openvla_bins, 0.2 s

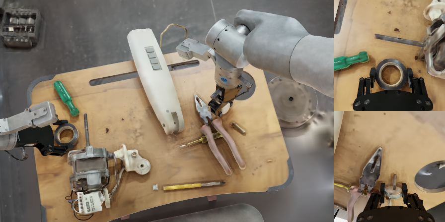R 137 -12 1012, 6 44 89, 71 -64 27, 31. L -245 57 993, 64 3 77, 30 91 -28, 57. Camera 991, 0 -29 -96

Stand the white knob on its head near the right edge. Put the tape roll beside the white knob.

129 123 113 128 128 127 0 128 124 113 128 128 128 57
